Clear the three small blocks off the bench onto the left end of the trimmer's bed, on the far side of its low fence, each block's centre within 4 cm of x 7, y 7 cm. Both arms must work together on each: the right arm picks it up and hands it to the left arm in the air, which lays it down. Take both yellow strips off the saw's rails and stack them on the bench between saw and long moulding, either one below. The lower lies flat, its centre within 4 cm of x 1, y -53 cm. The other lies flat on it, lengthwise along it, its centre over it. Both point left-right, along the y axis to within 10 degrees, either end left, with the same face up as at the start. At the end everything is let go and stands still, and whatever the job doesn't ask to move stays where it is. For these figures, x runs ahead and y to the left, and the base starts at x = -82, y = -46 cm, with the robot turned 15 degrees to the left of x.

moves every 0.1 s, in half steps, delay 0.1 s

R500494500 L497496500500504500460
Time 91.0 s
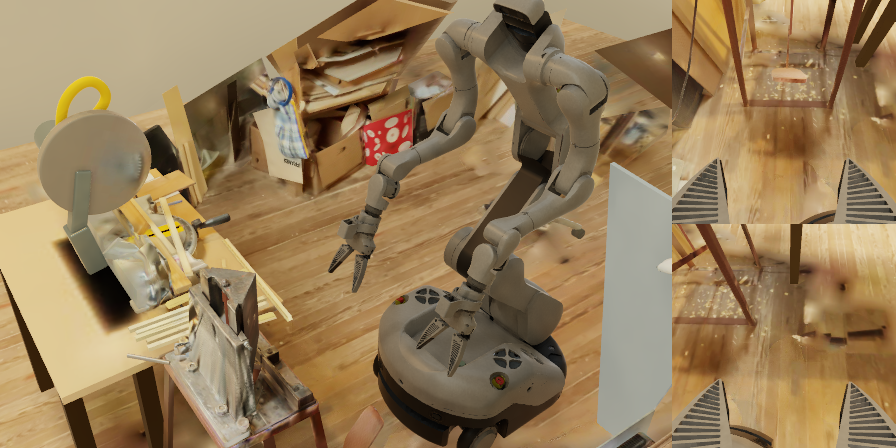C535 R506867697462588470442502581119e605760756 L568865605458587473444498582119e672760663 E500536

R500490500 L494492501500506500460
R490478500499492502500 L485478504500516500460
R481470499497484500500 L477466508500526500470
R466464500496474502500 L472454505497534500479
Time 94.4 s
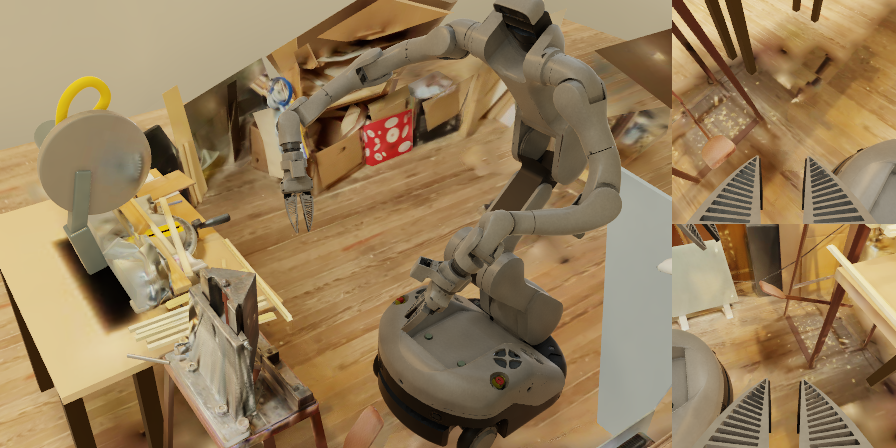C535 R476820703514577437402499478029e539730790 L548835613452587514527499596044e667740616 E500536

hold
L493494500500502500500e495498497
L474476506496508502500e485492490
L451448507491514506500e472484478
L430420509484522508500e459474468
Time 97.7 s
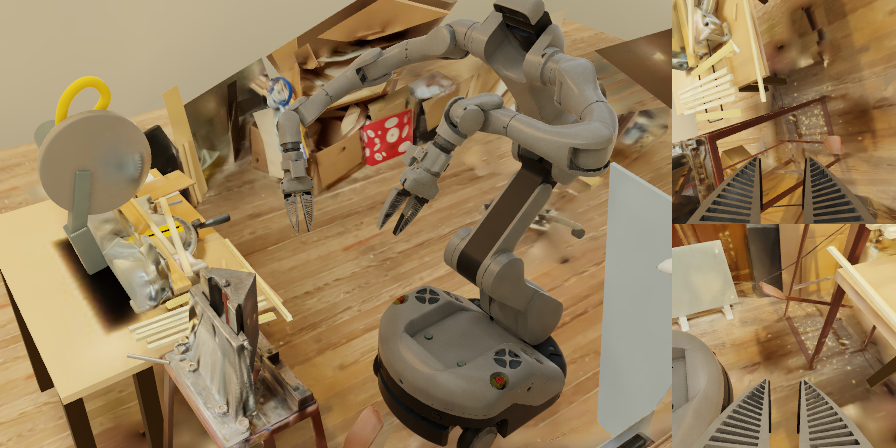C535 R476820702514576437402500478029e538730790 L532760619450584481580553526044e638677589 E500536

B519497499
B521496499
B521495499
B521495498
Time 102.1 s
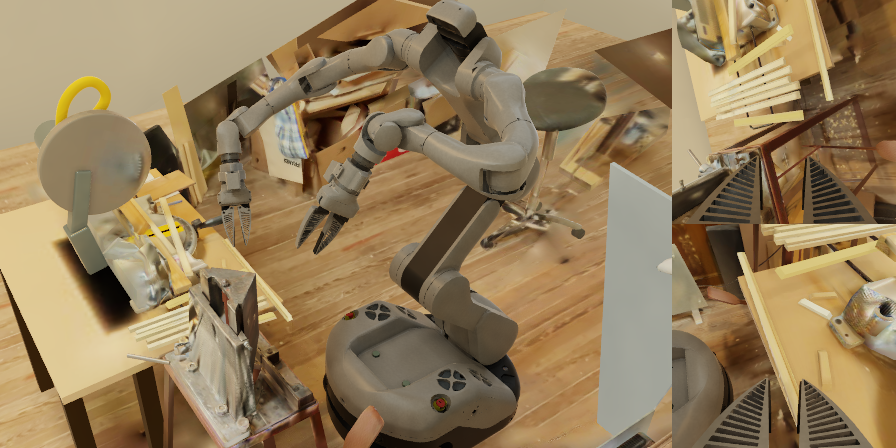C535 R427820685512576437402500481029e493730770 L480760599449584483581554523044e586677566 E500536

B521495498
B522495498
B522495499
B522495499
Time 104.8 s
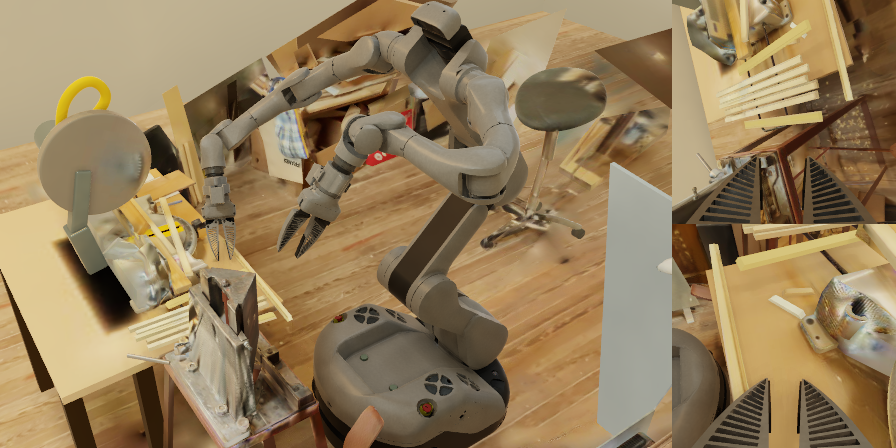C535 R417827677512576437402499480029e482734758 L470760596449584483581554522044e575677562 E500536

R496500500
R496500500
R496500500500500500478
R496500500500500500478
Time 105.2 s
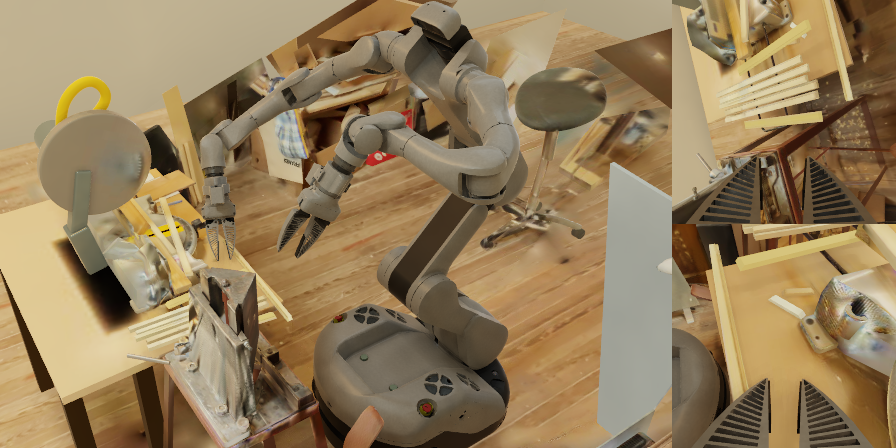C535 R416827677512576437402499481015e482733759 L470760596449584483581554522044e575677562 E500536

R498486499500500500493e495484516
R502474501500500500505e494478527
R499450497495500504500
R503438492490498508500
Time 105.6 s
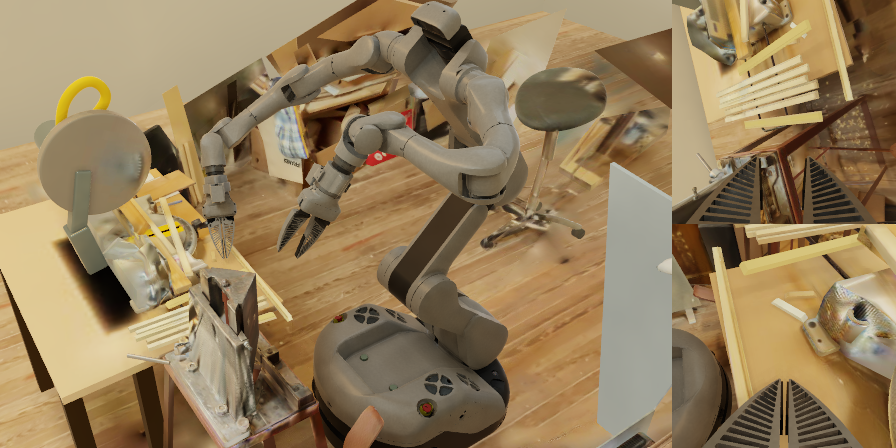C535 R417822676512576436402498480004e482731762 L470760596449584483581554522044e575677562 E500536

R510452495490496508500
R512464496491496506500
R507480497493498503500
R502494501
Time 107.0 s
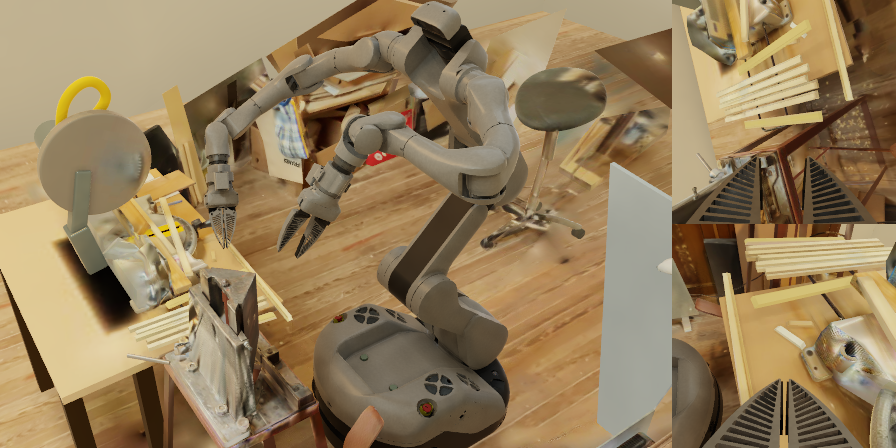C535 R419815675510572432403493478015e483727768 L470760596449584483581554522044e575677562 E500536

R483502515509500501514
R485502512509498501500
R485506519512498500500
R486502510510500499500
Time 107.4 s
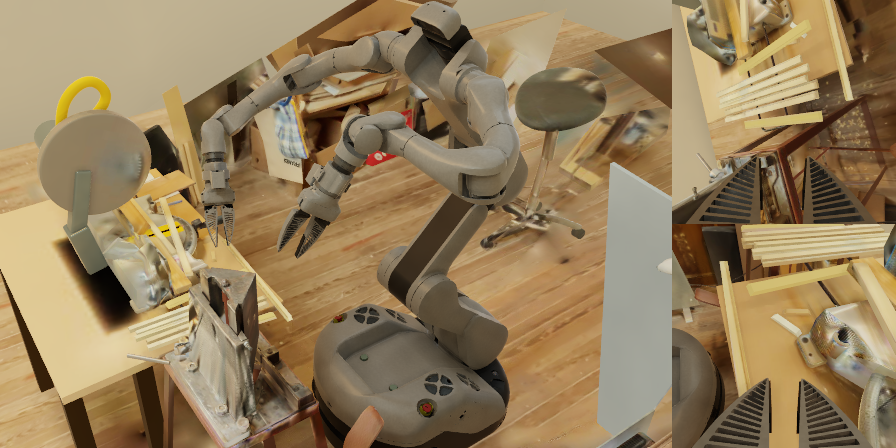C535 R415815679510577437403494477028e481727767 L470760596449584483581554522044e575677562 E500536

R488506511510498499500
R486508517510498499500
R485504512507500500500
R488506511509500501500
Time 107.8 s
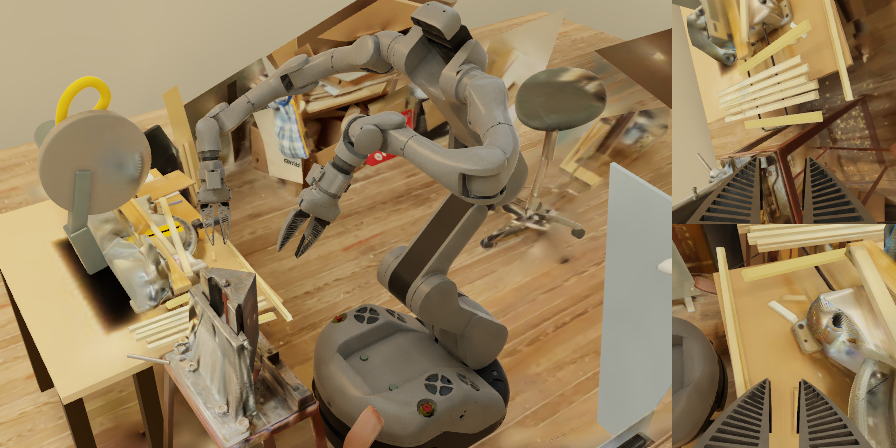C535 R412816682510580441403495477028e479726764 L470760596449584483581554522044e575677562 E500536

R490508512510498499500
R488506511510498499500
R490504505
R494504506504500500500
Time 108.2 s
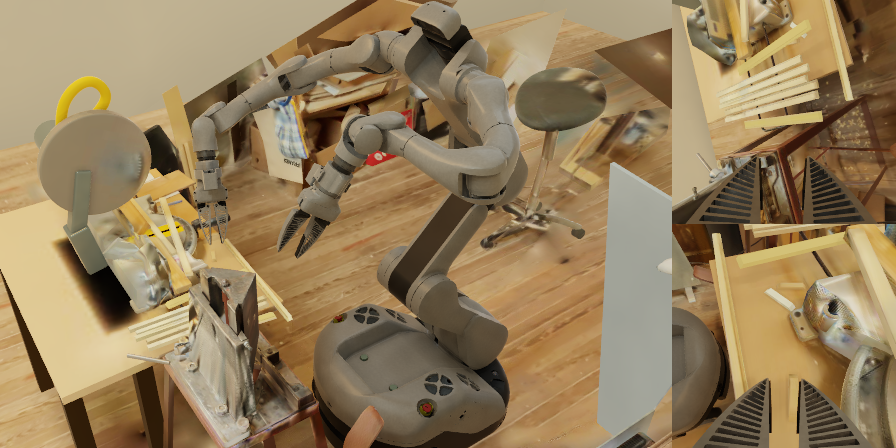C535 R410817684511583446403497476028e478726762 L470760596449584483581554522044e575677562 E500536

R493508510507498500500e487488494
R493508510507498500500e487486491
R479492503503500502500
R486498503
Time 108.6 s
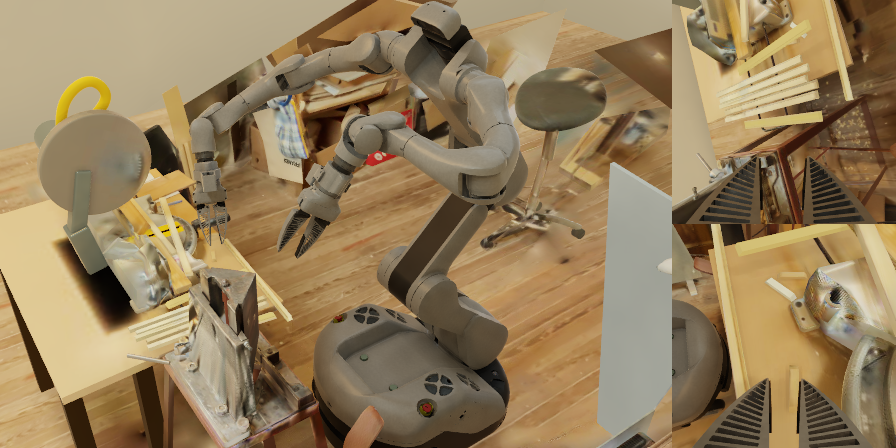C535 R409819686511585449403498476028e476725761 L470760596449584483581554522044e575677562 E500536

R495504504504498500500
R497506505
R495506504
R498506503504498500500
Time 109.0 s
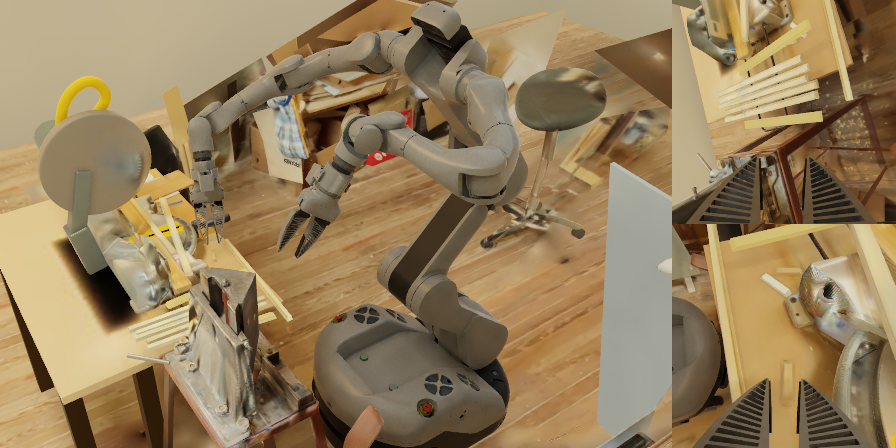C535 R407819688511586450403498476028e475724760 L470760596449584483581554522044e575677562 E500536

R499504502e491490496
R499504502
R488494500
R492498502502500501500
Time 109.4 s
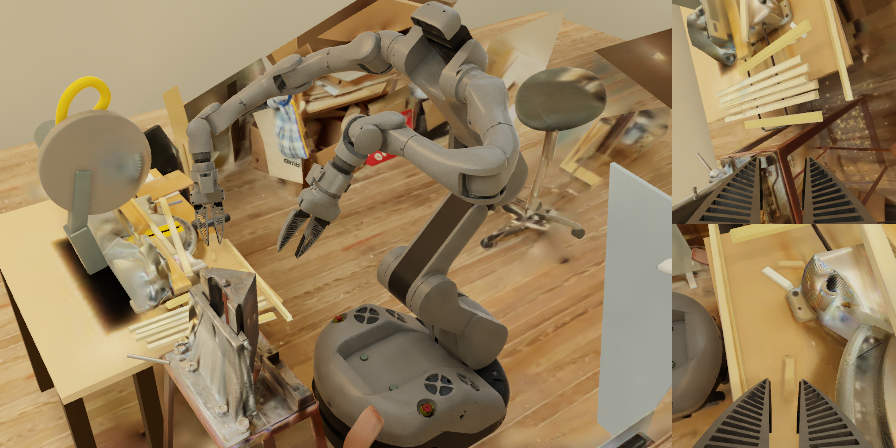C535 R407820688511587452403498475028e474724759 L470760596449584483581554522044e575677562 E500536

R497502501
R497504501
R498506503
R499504502503498499500
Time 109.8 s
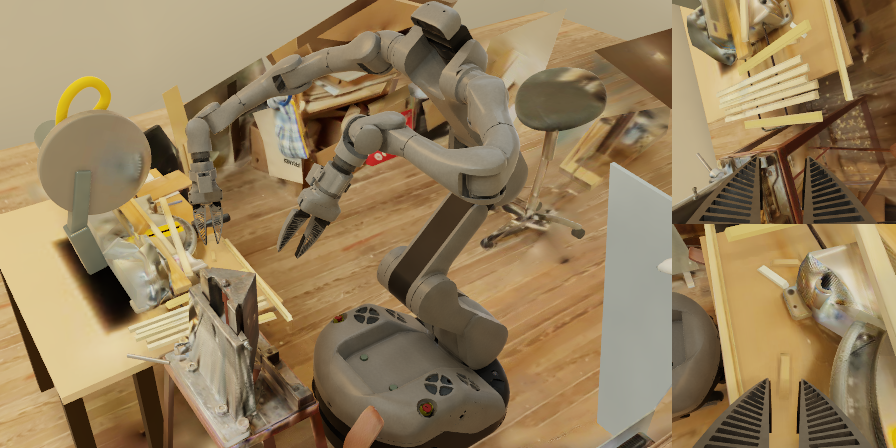C535 R406821689511587452403498475028e474723758 L470760596449584483581554522044e575677562 E500536

R501504503e491488496
R499504502503498499500e491488499
R487492499
R491494496502500501500
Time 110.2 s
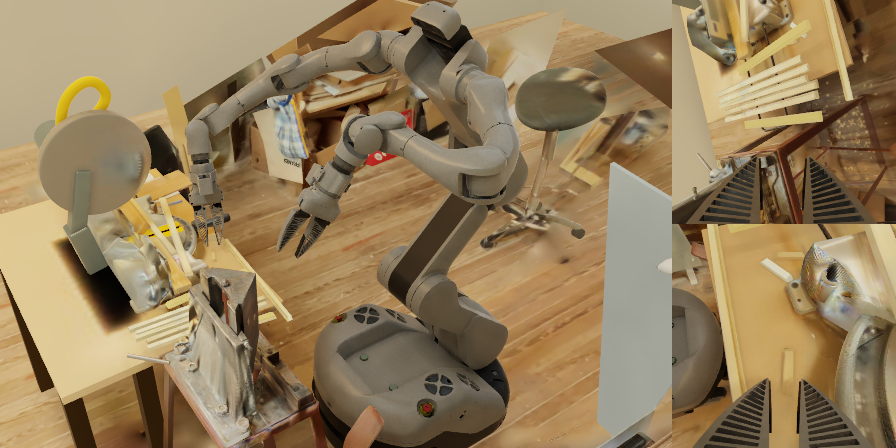C535 R406822690511588454403499475028e473723758 L470760596449584483581554522044e575677562 E500536

R498500499
hold
hold
hold
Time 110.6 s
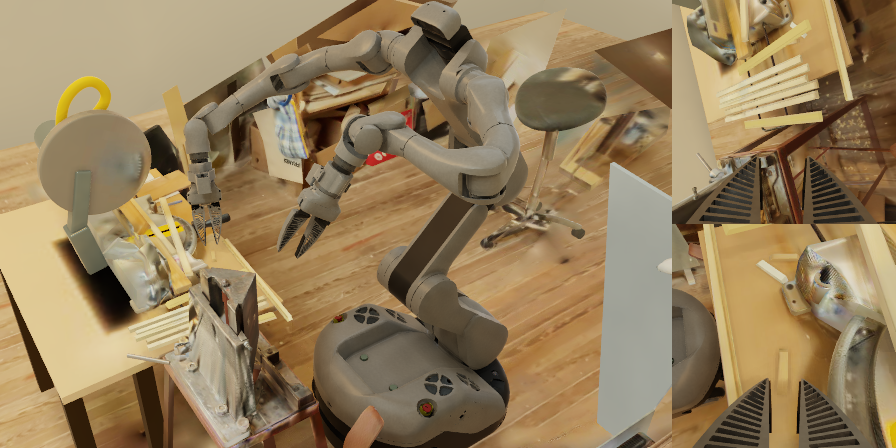C535 R406822689511588454403499475028e473722757 L470760596449584483581554522044e575677562 E500536

hold
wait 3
R503508495
R504514491
R504518491
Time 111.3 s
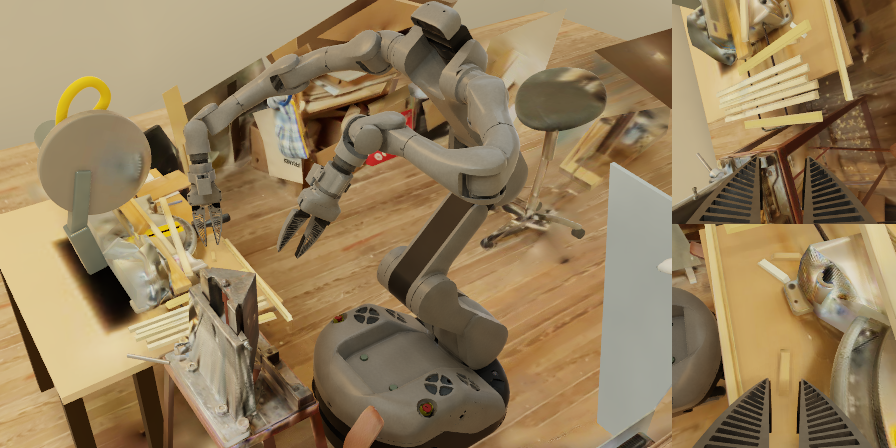C535 R406823689512588454403500474028e473723756 L470760596449584483581554522044e575677562 E500536

R505520492
R506520494500502500500
R505518496
R506516499
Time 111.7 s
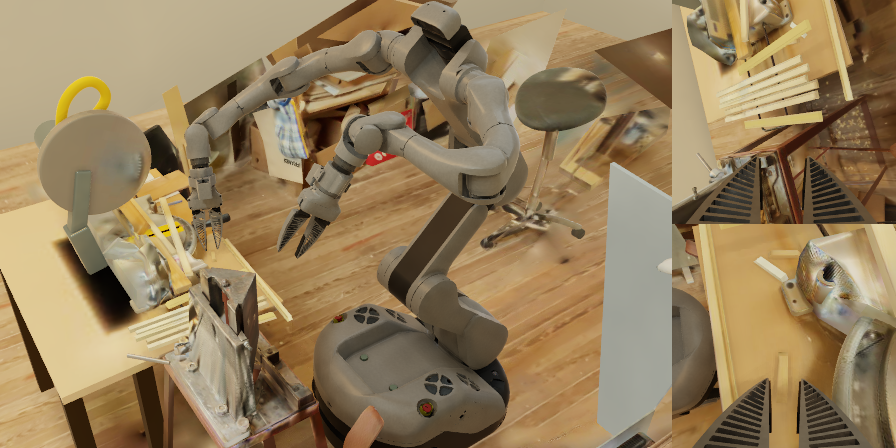C535 R406825687511588454403499475028e473724755 L470760596449584483581554522044e575677562 E500536

R506512499
R506510499
R504510498
R504508500
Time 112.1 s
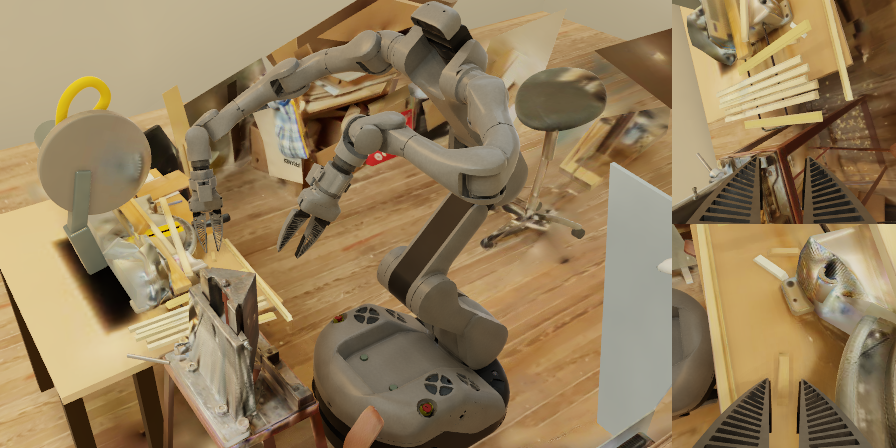C535 R406827687511588454403500476028e473724755 L470760596449584483581554522044e575677562 E500536

R503504502e497492505
R503504502e496490507
hold
R501502498500500500479
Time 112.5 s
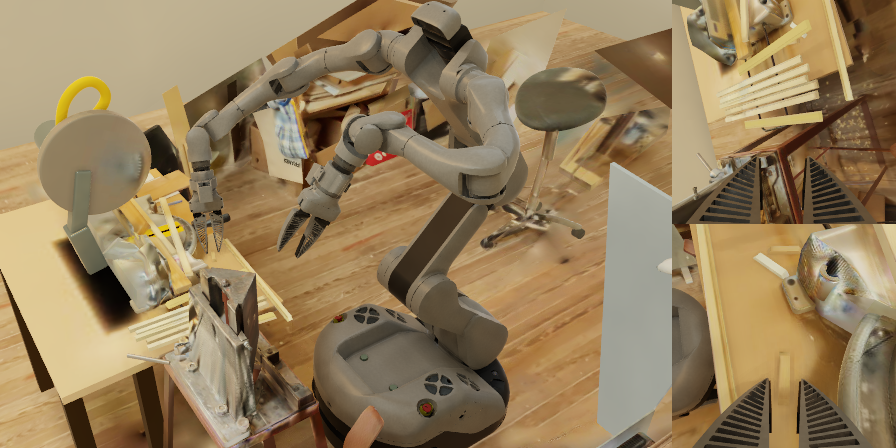C535 R407827687511588454403499475028e472723755 L470760596449584483581554522044e575677562 E500536

R503502499500500500479
R505494503500500500492
R512488508
R523478508495500504500
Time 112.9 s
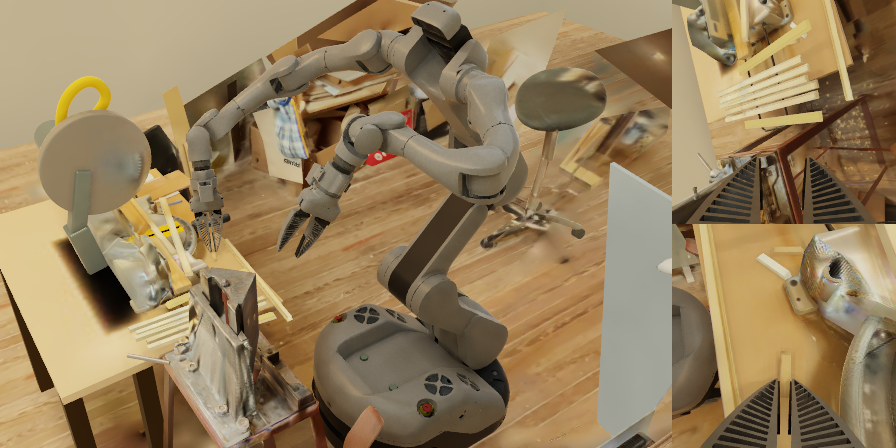C535 R408826687511588455403499475010e473722758 L470760596449584483581554522044e575677562 E500536

R534472503491498506500
R533474505490498505500
R526478500490498505500
R516488498493498503500
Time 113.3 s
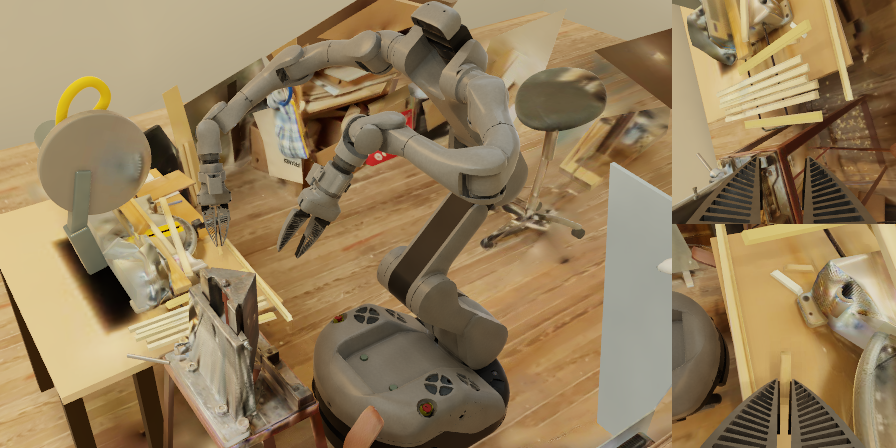C535 R413821687508586449404493474010e476718767 L470760596449584483581554522044e575677562 E500536

R507496500
R502498497
R500498496
R500496496
R500496496
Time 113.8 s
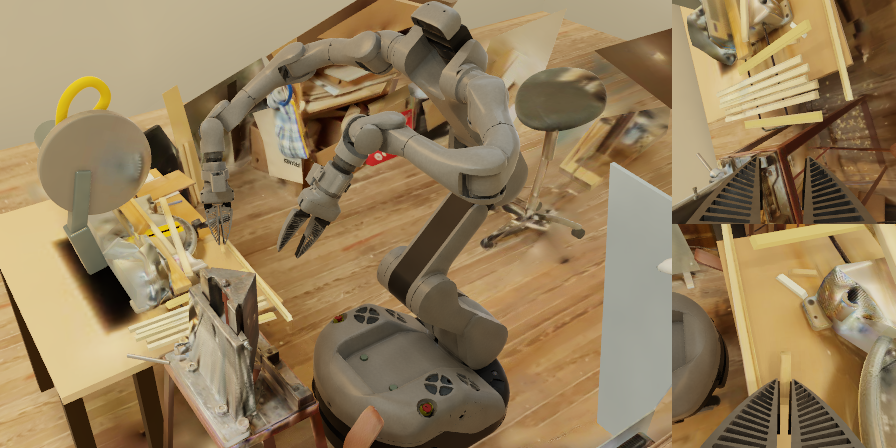C535 R414820687508585448404493473010e477717770 L470760596449584483581554522044e575677562 E500536

hold
R500498488498500503500e499498502
R500490467495496508500e497492501
R507482438492490512500e493486500
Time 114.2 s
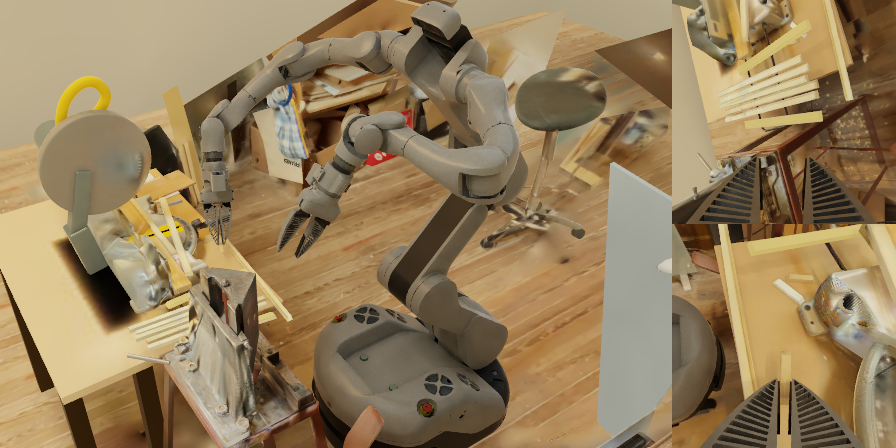C535 R415820685506585447404490473010e477716770 L470760596449584483581554522044e575677562 E500536

R508460403487486520500e487478499
R516442377481484526500e487472501
R530428365476482525500e488466504
R546412358472482525500e488462504
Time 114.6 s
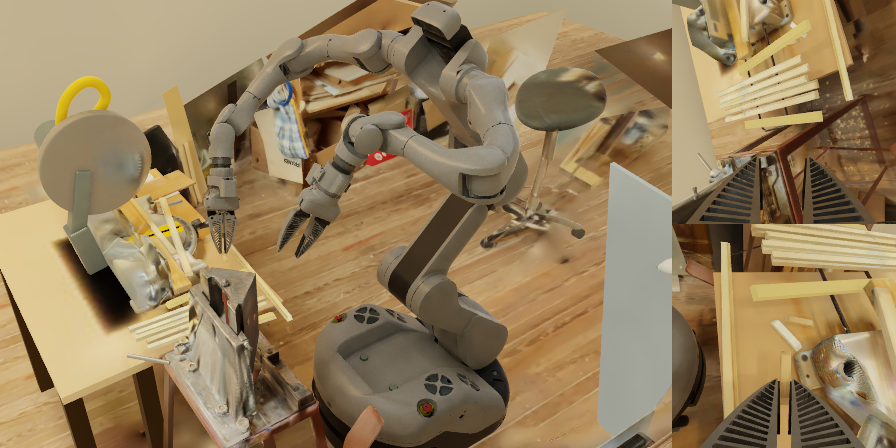C535 R420813663501578438410473465010e476712771 L470760596449584483581554522044e575677562 E500536

R561394358468484524500e490460508
R577382366465488520500e495460511
R587376380463490517500e499462513
R590372398464492512500e500464512
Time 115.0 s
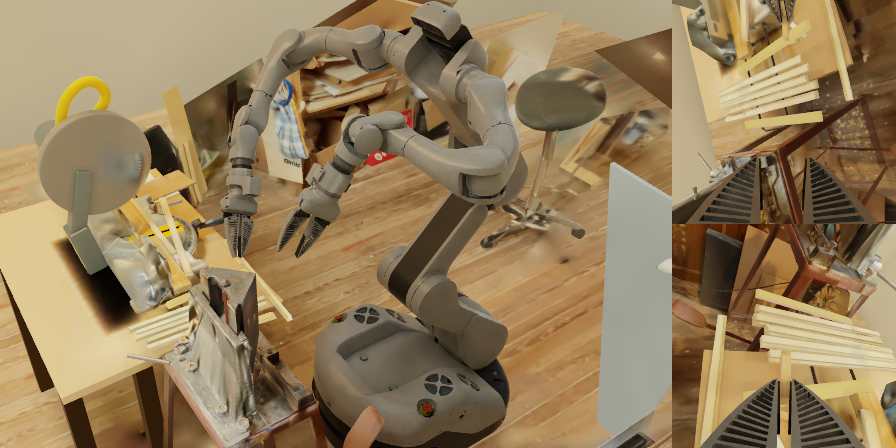C535 R437794637497562421418454467010e475705773 L470760596449584483581554522044e575677562 E500536

R582376417467496507500e501468513
R567388436472498506500e502474511
R553414455479498503500e502482508
R531444475486500503500e501488506
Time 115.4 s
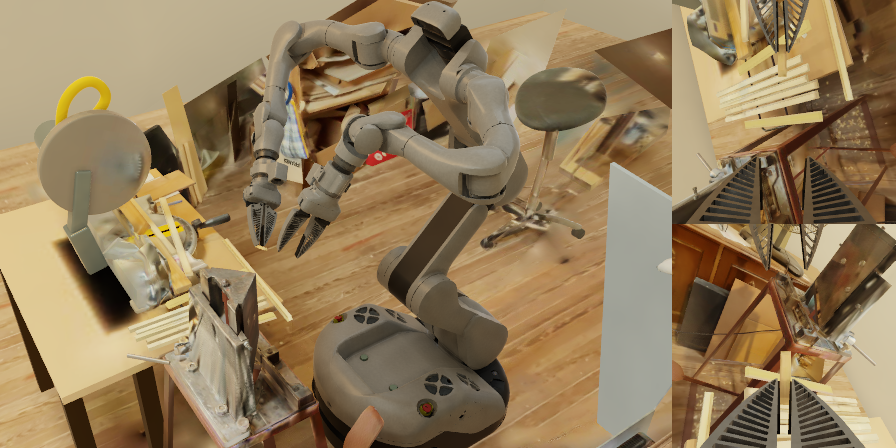C535 R453774624497545411419446475010e476700776 L470760596449584483581554522044e575677562 E500536

R509474489493500503500e501494503
R499492497
hold
hold
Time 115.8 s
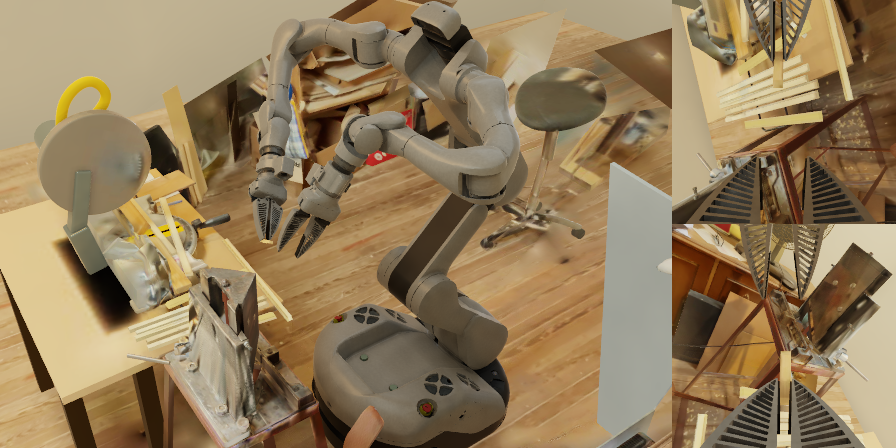C535 R455770623497542409420445477010e476699776 L470760596449584483581554522044e575677562 E500536

hold
hold
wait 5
L499502502e496498500
L493502507e490496501
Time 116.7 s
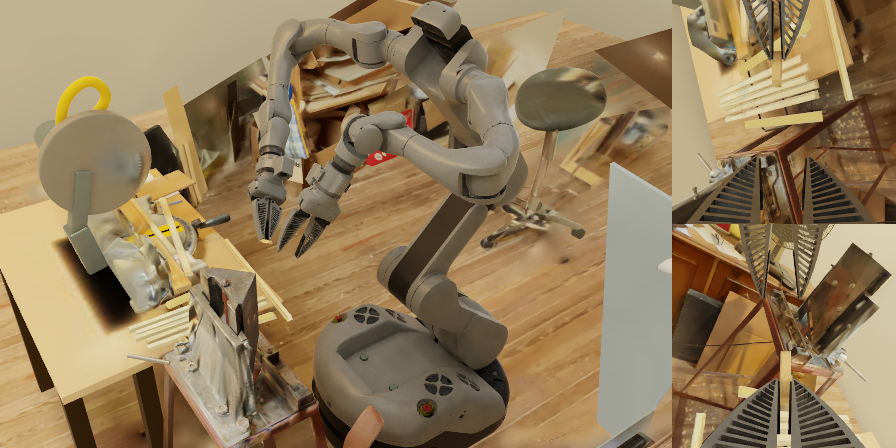C535 R454770623497542409420445477010e476699776 L470760596449584483581554522044e575677562 E500536

L486506517503502499500e483492504
L480508527504504500500e478488505
L473508535504506500500e471484508
L469508540504506500500e465480510
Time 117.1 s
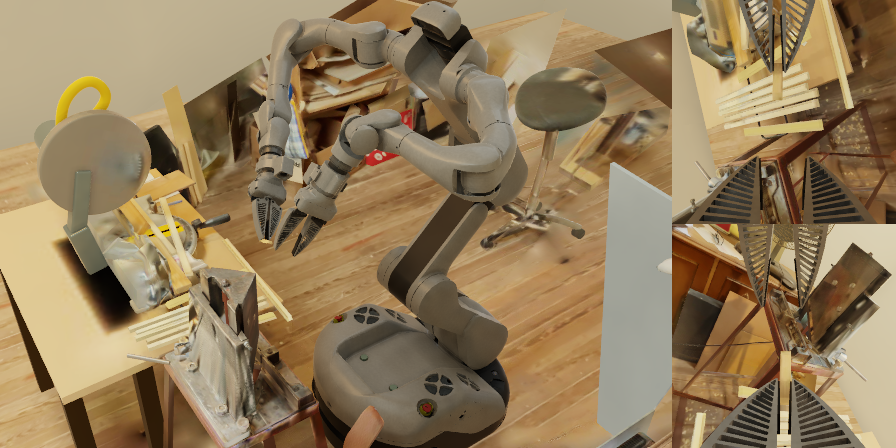C535 R454770623497542409420445477010e476699776 L467762601449585487582553522044e571674564 E500536

L469508544503506502500e458476513
L468508546503506502500e456472517
L470506543e454470520
L472506539502502501500e454466523
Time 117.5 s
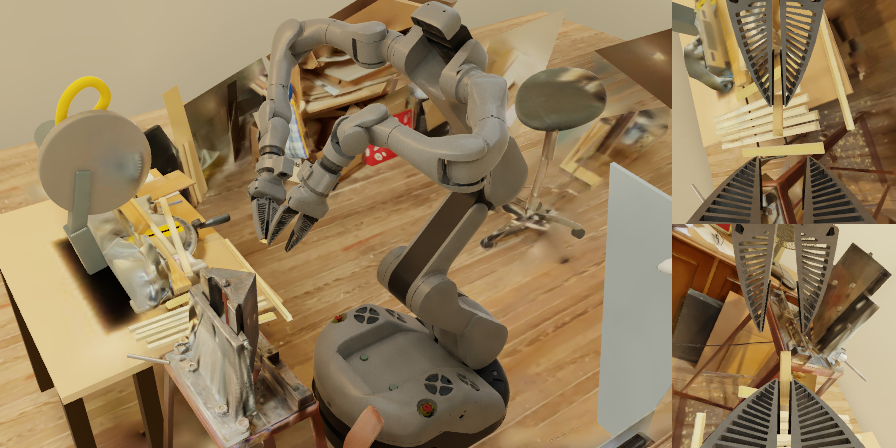C535 R454770623497542409420445477010e476699776 L462765611448585491583552521044e563669567 E500536

L475508534e455464526
L477504528e458460528
L481502526496500502500e459460530
L484498518e460460532
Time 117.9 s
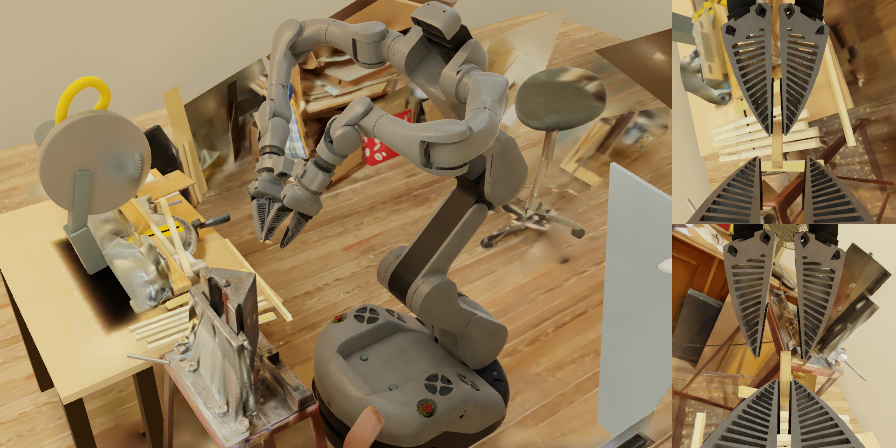C535 R454770623497542409420445477010e476699776 L459767617449585491583552522044e554662572 E500536

L487500508494496501500e465462532
L489496502494494501500e468466531
L492496497492496502500e473468530
L494496494492496502500e478472526
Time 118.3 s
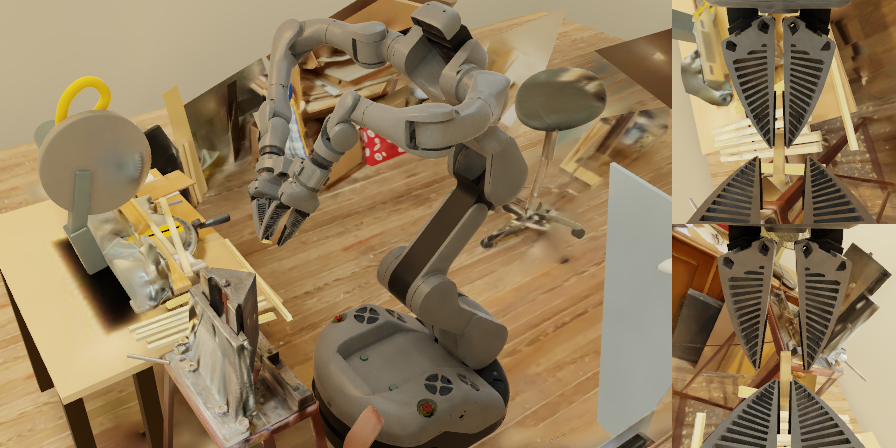C535 R454770623497542409420445477010e476699776 L458768618449585487582553523044e548656578 E500536

L495496492494496501500e483476522
L498496492496498500500e489482517
L498496496e493490510
Le495496504
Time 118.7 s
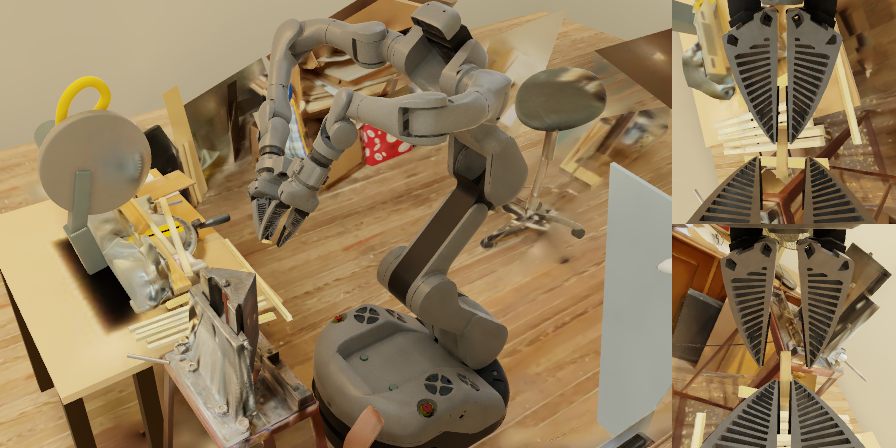C535 R454770623497542409420445477010e476699776 L457767617449584483581554522044e546652581 E500536

hold
hold
hold
hold
hold
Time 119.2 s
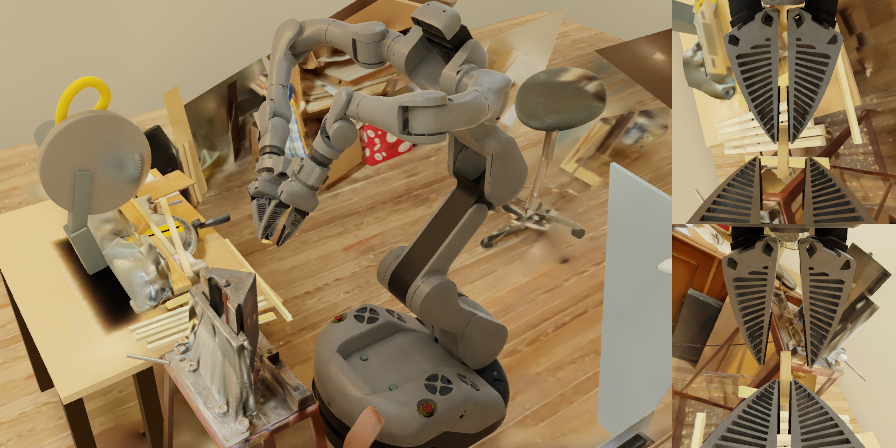C535 R454770623497542409420445477010e476699776 L457767617449584483581554522044e546652581 E500536

L499502502500500500478
L498504503500500500478
L500504504500500500491
L500504504e494470520
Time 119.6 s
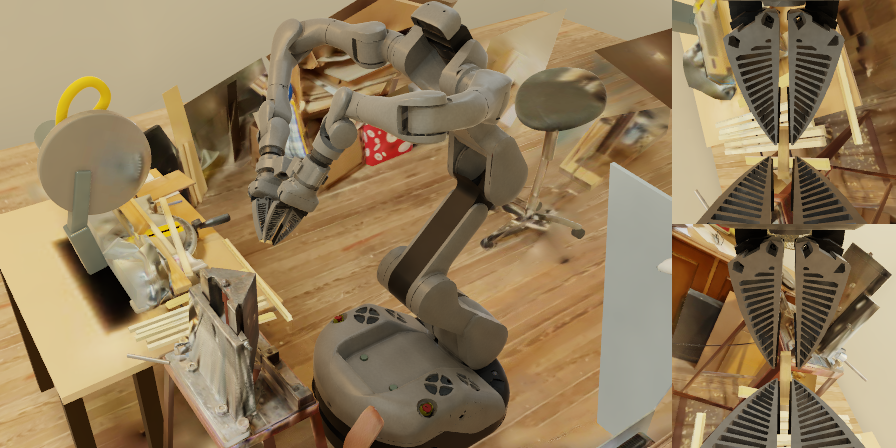C535 R454770623497542409420445477010e476699776 L457768617449584483581554522020e545651582 E500536

Le494460524
L492490502
L494492501499500502478
L500500500500500500478e498476518
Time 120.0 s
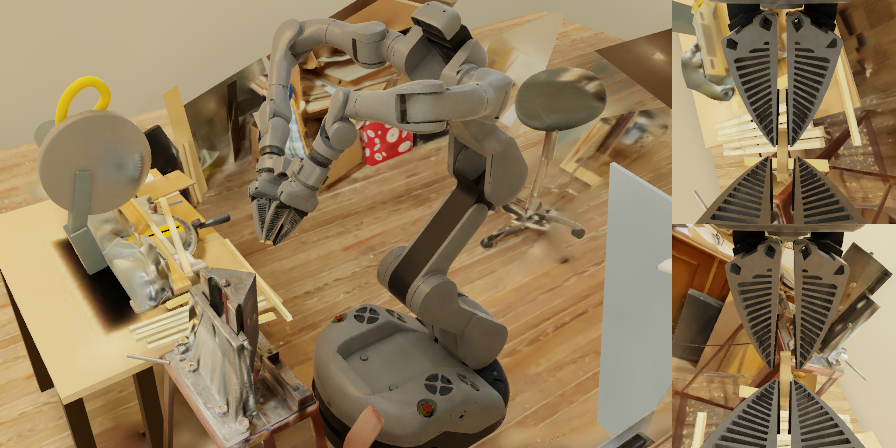C535 R454771623497543410420445477010e476699776 L457768618449584483581554522010e545646585 E500536

L498500499500500500491e499476516
L498498499500500500491
L501500498500500500491
hold
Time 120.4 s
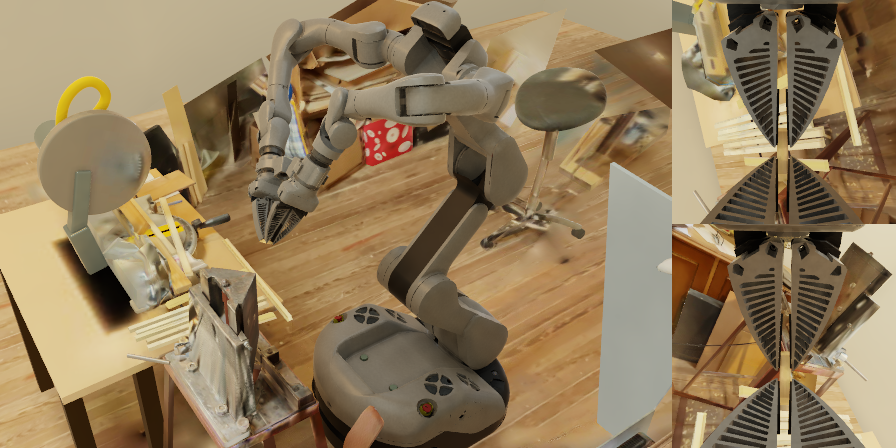C535 R454771623497542410420445477010e476699776 L457768618449584483581554522010e544644587 E500536

R500498500500500500524
R500498500500500500524
R501500498501500498515
hold
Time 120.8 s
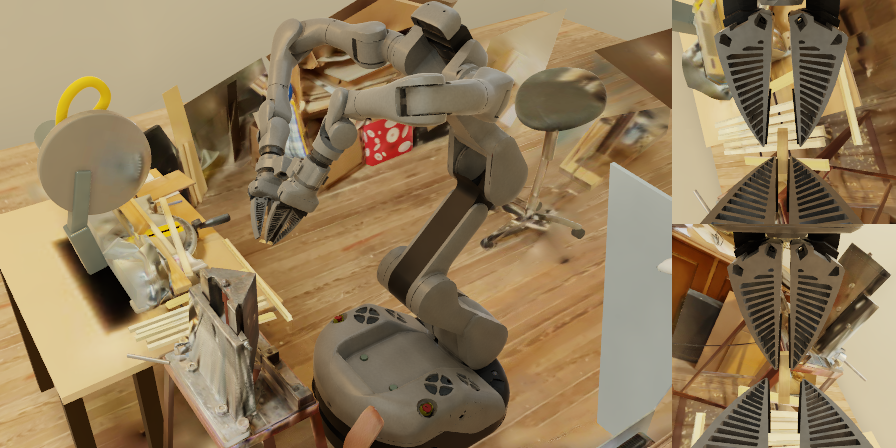C535 R454770623497542410420445477031e476699776 L457768618449584483581554522010e545644586 E500536

hold
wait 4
L501504487503494499491e503500495
L507514449514476497491e519504479
L509524398527452496491e542508458
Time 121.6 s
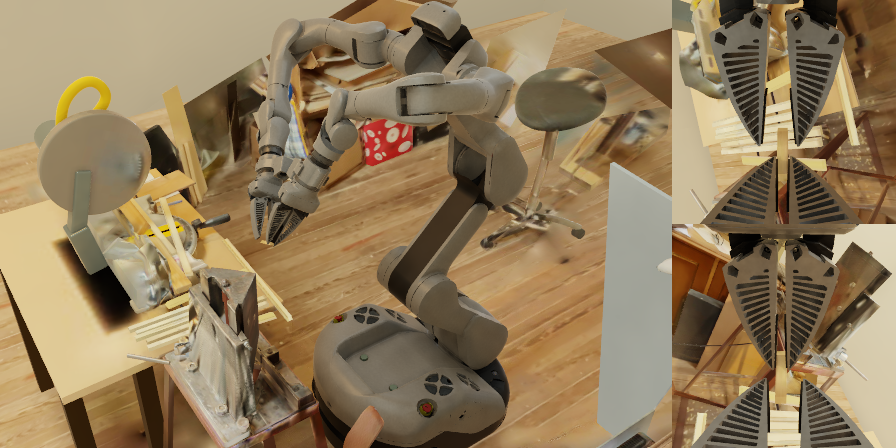C535 R454770623497543410420445477032e476699776 L459770615452586484581551530010e547645584 E500536

L511528355538430501491e564514441
L513524322548412507491e584520433
L516518296554400516491e601526432
L522512271551392524491e610532438
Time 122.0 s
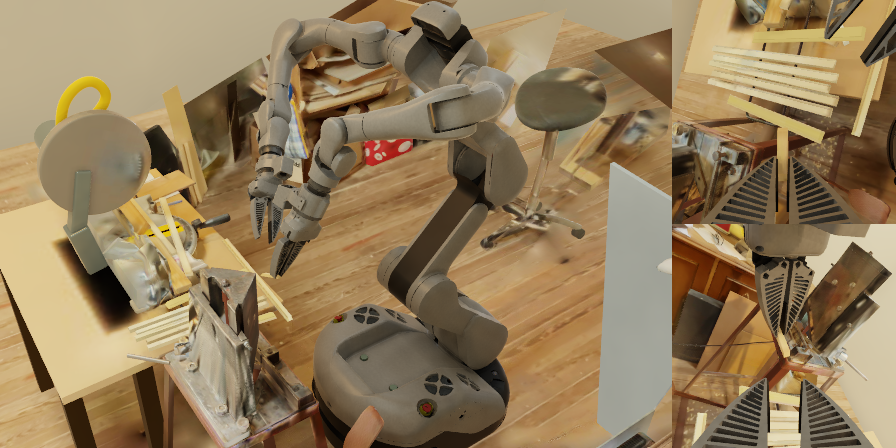C535 R454770623497543410420445477032e476699776 L463777582459590487546533582010e561649574 E500536

L538508258546390528491e610538448
L558508256541394529491e607540460
L575510274532406528491e595538471
L575510318519426522491e576532482
